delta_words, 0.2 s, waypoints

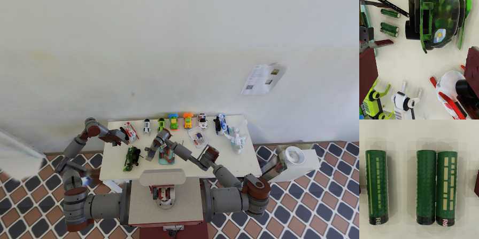R -229 1393 538, -32 94 8, 28 1 96, 81. L -394 1218 549, 42 91 -4, -90 42 9, 60. Camera 1410, 0 85 52, 100 0 0

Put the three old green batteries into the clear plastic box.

R right 0 close 4 L right 3 down 4 near 4 tipnear 1 close 1
